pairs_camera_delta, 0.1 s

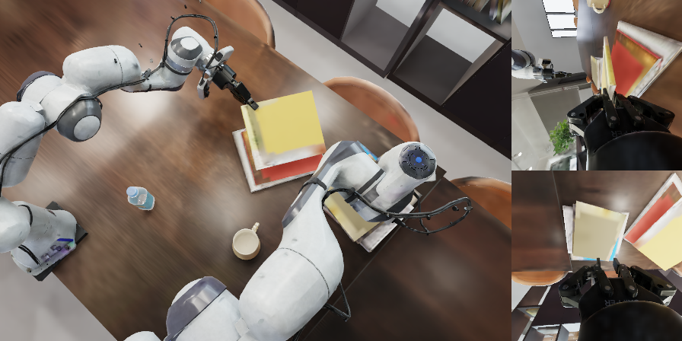R 334 22 972, 12 12 99, -74 -65 17, 34. L -6 -216 1177, 72 70 3, -10 5 99, 13. Camera 1198, 0 -31 -95

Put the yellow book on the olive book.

R: position x=+5 y=+8 z=-6 rotation rx=-1.9 ry=+0.1 rz=-2.1 grip=-1 | L: position x=+3 y=-6 z=-16 rotation rx=-1.3 ry=+2.4 rz=-0.7 grip=-13
